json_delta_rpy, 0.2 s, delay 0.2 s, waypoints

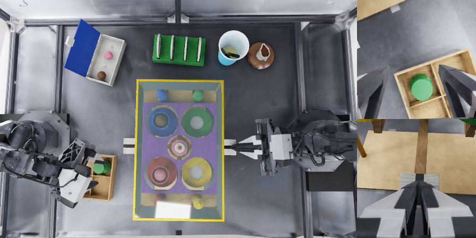R -20 -163 158, -6 89 -46, 100 7 1, 0. L -90 219 177, -20 -48 -85, -92 40 -1, 52. Camera -2 -7 865, 9 1 -100, 0 -100 -1

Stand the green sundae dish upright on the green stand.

{"right": {"position": {"x": 0.0, "y": -0.1, "z": 45.8}, "rotation": {"roll": 1.7, "pitch": 0.8, "yaw": -0.5}}, "left": {"position": {"x": -2.8, "y": 40.7, "z": -35.7}, "rotation": {"roll": 29.2, "pitch": -11.2, "yaw": -3.3}}}
